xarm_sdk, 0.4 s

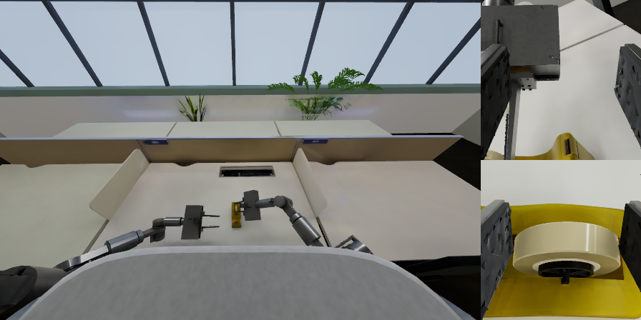R 495 26 79, 24 72 -65, 92 4 38, 45. L 370 126 165, 0 -100 0, -92 0 -39, 44. Base. Camera 59 0 903, 74 0 -68, 0 -100 0
right.set_servo_cartesian([494.9, 25.8, 79.3, 149.6, -40.8, 113.3])
right.set_gripper_position(410)
left.set_servo_cartesian([369.7, 125.6, 165.1, -90.2, -66.9, -179.7])
left.set_gripper_position(397)
base.move(0.0, 0.0, 0.0)

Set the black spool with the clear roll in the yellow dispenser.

right.set_servo_cartesian([495.2, 26.0, 74.7, 149.7, -40.8, 113.3])
right.set_gripper_position(0)
left.set_servo_cartesian([370.0, 125.5, 164.8, -90.4, -66.8, -179.5])
left.set_gripper_position(393)
